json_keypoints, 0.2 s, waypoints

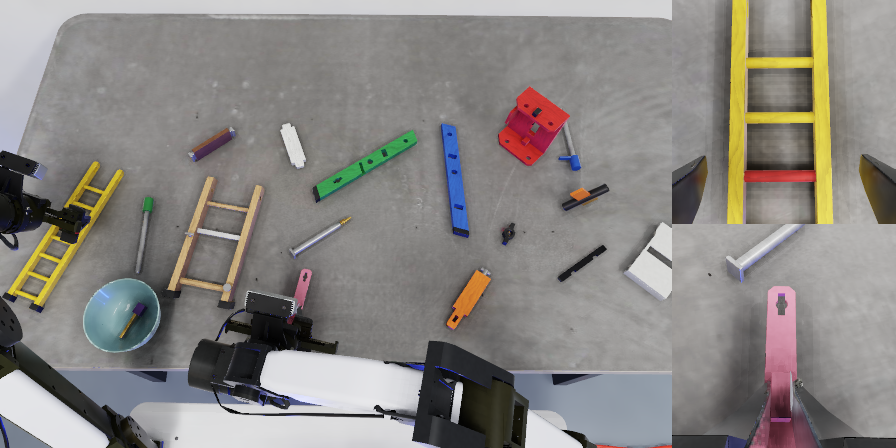R 218 87 43, 68 -16 -71, -21 -98 2, 9. L 385 492 46, 45 -14 -88, -32 -95 -1, 77. Camera 13 15 839, 41 1 -91, 2 -100 0
{"right": {"points": [136.0, 106.3, 128.7, 221.0, 101.0, 42.9, 214.8, 72.4, 43.5]}, "left": {"points": [330.9, 508.4, 152.2, 369.1, 446.1, 45.5, 400.0, 537.6, 46.9]}}

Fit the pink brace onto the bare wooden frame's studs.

{"right": {"points": [153.8, 106.3, 181.8, 228.4, 102.2, 87.4, 226.3, 82.4, 88.7]}, "left": {"points": [330.8, 508.4, 152.2, 368.9, 445.9, 45.4, 400.0, 537.9, 46.8]}}
